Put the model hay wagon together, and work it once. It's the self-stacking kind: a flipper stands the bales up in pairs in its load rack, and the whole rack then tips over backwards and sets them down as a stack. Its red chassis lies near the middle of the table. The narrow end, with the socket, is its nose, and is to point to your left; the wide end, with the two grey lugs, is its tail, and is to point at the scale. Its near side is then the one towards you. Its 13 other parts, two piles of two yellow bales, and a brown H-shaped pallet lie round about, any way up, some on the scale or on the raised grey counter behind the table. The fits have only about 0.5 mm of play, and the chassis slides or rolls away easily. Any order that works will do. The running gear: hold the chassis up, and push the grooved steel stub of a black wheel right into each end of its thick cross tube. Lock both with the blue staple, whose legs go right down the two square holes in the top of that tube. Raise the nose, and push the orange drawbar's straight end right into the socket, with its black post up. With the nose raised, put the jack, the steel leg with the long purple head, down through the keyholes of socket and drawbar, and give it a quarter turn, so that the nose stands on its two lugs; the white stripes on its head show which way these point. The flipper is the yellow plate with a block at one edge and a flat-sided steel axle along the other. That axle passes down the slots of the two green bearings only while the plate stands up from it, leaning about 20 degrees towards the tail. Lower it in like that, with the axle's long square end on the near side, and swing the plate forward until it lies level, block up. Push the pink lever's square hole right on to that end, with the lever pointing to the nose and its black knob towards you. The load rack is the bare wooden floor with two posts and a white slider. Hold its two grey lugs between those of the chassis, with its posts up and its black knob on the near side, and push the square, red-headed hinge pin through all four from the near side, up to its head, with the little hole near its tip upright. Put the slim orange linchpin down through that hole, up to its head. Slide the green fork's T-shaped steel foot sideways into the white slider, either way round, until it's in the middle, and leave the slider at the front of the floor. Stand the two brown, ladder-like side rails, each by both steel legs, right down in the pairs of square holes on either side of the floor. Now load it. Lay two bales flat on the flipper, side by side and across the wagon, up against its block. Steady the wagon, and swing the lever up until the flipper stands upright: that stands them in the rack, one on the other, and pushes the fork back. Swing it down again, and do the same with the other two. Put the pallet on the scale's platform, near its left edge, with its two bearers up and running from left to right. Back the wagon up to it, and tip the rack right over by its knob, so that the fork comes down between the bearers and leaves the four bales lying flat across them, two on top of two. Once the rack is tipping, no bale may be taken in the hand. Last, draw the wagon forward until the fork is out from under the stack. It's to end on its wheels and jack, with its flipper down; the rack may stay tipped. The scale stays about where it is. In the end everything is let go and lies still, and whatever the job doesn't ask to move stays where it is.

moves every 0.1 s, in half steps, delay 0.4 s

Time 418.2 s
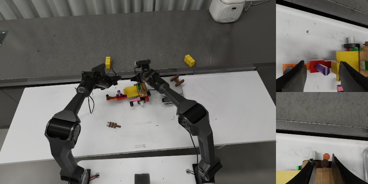C558 R502699404483579559597503524020 L461695387522587544594468516044

R507454478 L481488553515504517500
R511446473496502500500 L474486577521506523500
R509464478 L479492561517504517500
R513478481494510510500 L477490567519504519500
R519488481489518518500 L472484577523506523500
R517496483489518518500 L474482573523506521500
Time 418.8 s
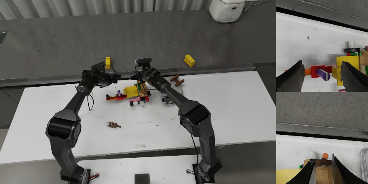C558 R503693403483578560597504523020 L459693391519586548595472513049

R517502483487520521500 L470478579525506523500
R519506483485524525500 L468474585527506525500
R517510487485520523500 L472474575525504523500
R511510484485522527500 L472476577527504525500
R507510482484524531500 L470478585529504525500
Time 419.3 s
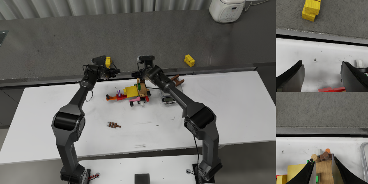C558 R504686398479578559598514516020 L455692404509582557598483508049

R501512476480528535500 L474484579525504521500
R497514476478528537500 L481490563521504517500
R491518474476528539500 L486486541516504511500
R489522473476528539500 L493478528514504507500
R485524471474528537500 L493470520514502507500
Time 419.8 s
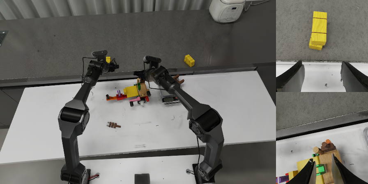C558 R505685394474578556595531501020 L450692417500576565600496505049

R483526471474528537500 L495466518514502505500
R479530469472528537500 L495466516514502505500
R476532467470528537500 L497468516514502505500
R470534463468528535500 L497472512510502502500
R466536460468526535500 L498478508508502502500
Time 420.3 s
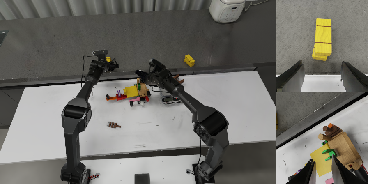C558 R503686387463578551580554475020 L449695421498574567600500504049

R462538458468526535500 L500486504
R460540456466526534500 L498490502
R460544454464526532500 L498494500
R458546452463526530500 L498494498
R458548450461526528500 L500494498
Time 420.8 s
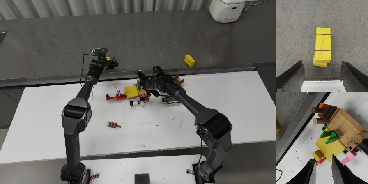C558 R499689380455577545559564451020 L449692424497571571600501503049

R456548448461526528500 L500496498
R457552446459526526500
R457554444457526526500
R457558440455528524511
R457564438455528522511 L500504500
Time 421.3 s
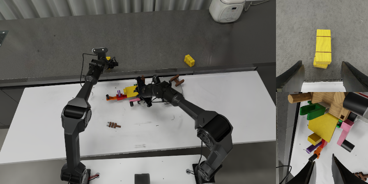C558 R491695370447576538536561429020 L448691424497570571600501503049

R457570434453528518506
R457576432451528516500
R472566451462520508500
R474570449462520506500
R473574443460520506500
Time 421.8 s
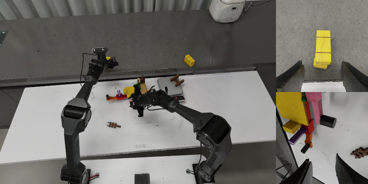C558 R483701359440574530513546412031 L448691424497570571600501503049

R476570449464518504500
R478572449466516502500
R482568453468516500500
R484568455468514498500
R488564457470512497500
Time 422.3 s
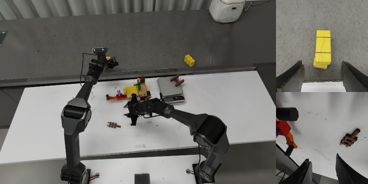C558 R477707350438575524500530405031 L448691424497570571600501503049

R492558464474510497500
R496556468478510497500
R499554472478508495500
R499554472480508495500
R499552474480508495500
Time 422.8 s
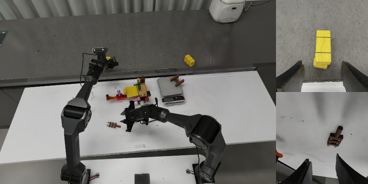C558 R473713343437576519491518402031 L448691424497570571600501503049

R499552472480506493500
R501552474480506493500
R503548476482506493500
R505544480484504493500
R507540482486502493500
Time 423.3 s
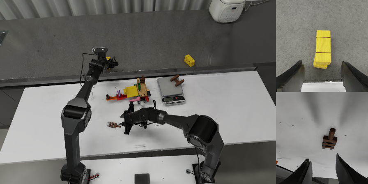C558 R471716341438576518487513402031 L448691424497570571600501503049

R507540482486502493500
R507540482486502493500
R507540482486502493500
R507532484488500495500
R505520486492500498500
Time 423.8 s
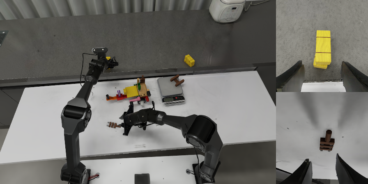C558 R471718340438576518485511402031 L448691424497570571600501503049

R502510490
R502504494
R500502496
hold
hold
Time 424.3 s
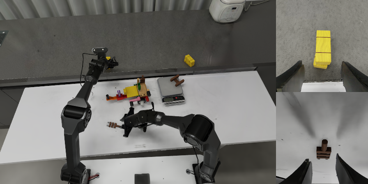C558 R472722338440578515483506402031 L448691424497570571600501503049

hold
hold
R494508502498502500500 L500516508
R488516503496506502500 L501528516498498498500
R488514503496506502500 L501526516
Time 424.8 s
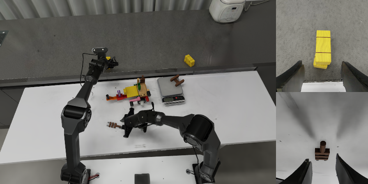C558 R472722338440579514484506401031 L448691424497570571600501503049

R484512509496508504500 L501522518
R481510513498508506500 L501514518
R481508515498508506500 L501506518
R483506513500506504500 L501504518
R483502513502504504500 L501504516
R485502513504504504500 L499504516
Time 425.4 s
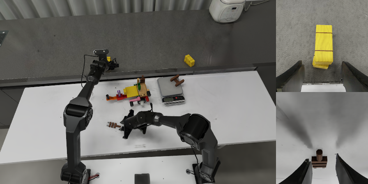C558 R471727337441580512482501402031 L448697425497572569600502503049

R485502511504502504500 L499498512
R485504511 L502492508
R488500509 L502488506
R492500508 L502486506
R494500506 L502486506
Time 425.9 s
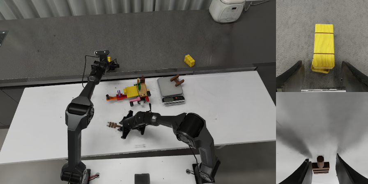C558 R469731338440579512479499402031 L448701428497572569600502503049

R496500506 L502486506
R496500506 L502488504
R496500504 L500492504
R498500504 L500494502
R500500502502502500468 L500496500502500500472
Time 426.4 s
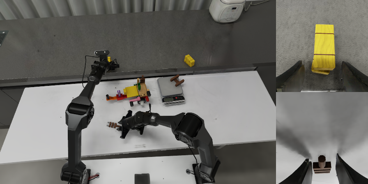C558 R468731338439578512479499402031 L448700428497572570600502503049

R500498502500502500468 L500500500500500500472
R500500498500500500483 L500500500500500500486
R500500496500500500491 L500502498500500500495
R500498496500498500491 L500502498500500500495
R500500496500500500491 L500502498500500500494
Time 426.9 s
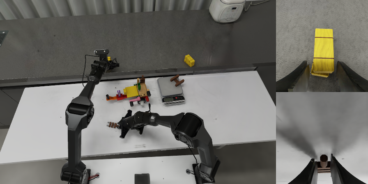C558 R467731339439578514478501402009 L448699429497570571600501503028

L500502498498500500504
hold
hold
hold
hold
R502488500500498500491
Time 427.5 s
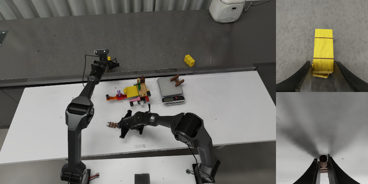C558 R467731339439578514479501402009 L449699429497570571600501503028

R502474500500496498491
R504466504506492498491
R504460510512486499491
R501450516518480499491
R501444522522478501491
R509438530530476497491
R514434539534474498491
R520434543538470494491
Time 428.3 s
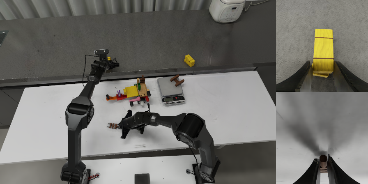C558 R468728338441580512485503401009 L448699429497571571600501503028

R524434547542470492491
R526436549543470490491
R528438551545470490491
R528440551545470488491
R529440553545472488491
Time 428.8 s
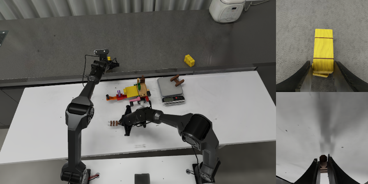C558 R472720341442580515505521402009 L448699429497571571600500503028

R529442553545472486491
R529442555545474486491
R531442556547474484491
R531442558547474484491
R531442558547474482491
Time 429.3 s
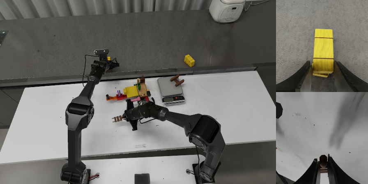C558 R478712347446581521529542414009 L448699429497571571600500503028

R529444559547474482491
R529444559547474480491
R529442559547474480491
R531442560545476478491
R529440559545476478491
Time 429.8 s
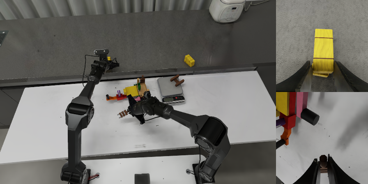C558 R485706353452582531551555433009 L448699429497571571600500503028

R529440559545476476491
R529440559547476474491
R529442557547476474491
R529440557545476474491
R527440557545476472491
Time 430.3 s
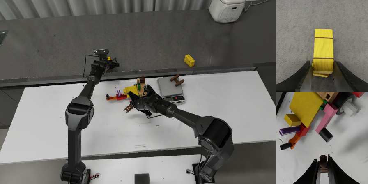C558 R491700360459582541570557457009 L448699429497571571600500503028

R525440559545476470491
R525438557545476470491
R525438557545476470491
R523438555544478468491
R521438555544478468491
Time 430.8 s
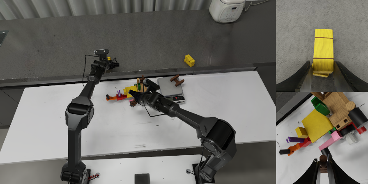C558 R497694367467579552586548482009 L448699429497571571600500503028

R518442551542480468491
R514446547540480468491
R512450543535482470491
R506454538533482474491
R503462530527486481491
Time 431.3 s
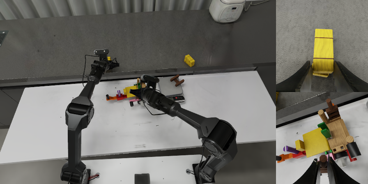C558 R501689373474574562595532502009 L448699429497571571600500503028

R501466528525486483491
R499470528525486481491
R497478526525486483491
R495488524523486485491
R493490522519488489491
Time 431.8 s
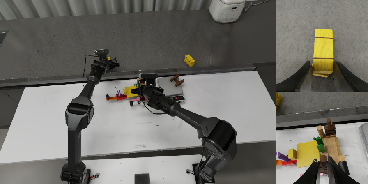C558 R504685377479568570598515515009 L448699429497571571600500503028

R491488520514490493491
R491484518512492495491
R493482516512494497491
R493482516512494495491
R493482516512494497491
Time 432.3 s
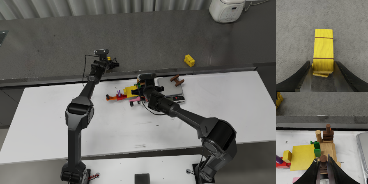C558 R504685379480565574598506521009 L448699429497571571600500503028

R495484514510496496491
R496486510506498498491
R498490506
R500492502
R500494500
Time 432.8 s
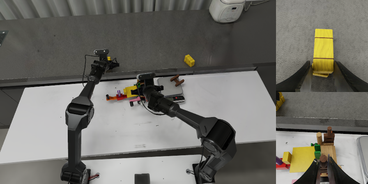C558 R503685380479562575597504523009 L448699429497571571600500503028

R502496500
hold
hold
hold
R504514502
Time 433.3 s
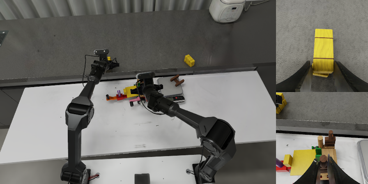C558 R503683381479561576597504524009 L448699429497571571600500503028

R504526502
R502540502
R500546500496500500491
R500544498
R502530498
R504526500
R504526500
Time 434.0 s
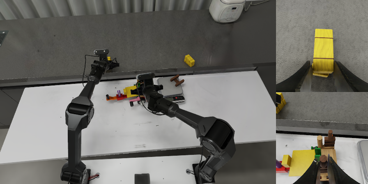C558 R503687381479561577597503524009 L448699429497571571600500503028

R504528500
R506530498
R508530498
R508528498
R508522500
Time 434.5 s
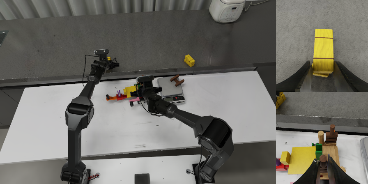C558 R502690381479561576597504524009 L448699429497571571600500503028

R508516500
R510514500
R510512500
R510512500
R510512500
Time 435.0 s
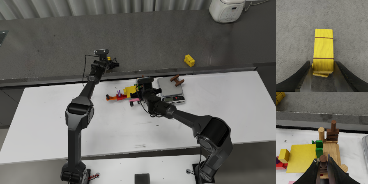C558 R502693381478561576597504525009 L448699429497571571600500503028

R508508500
R506504500
R504500502
hold
hold
hold
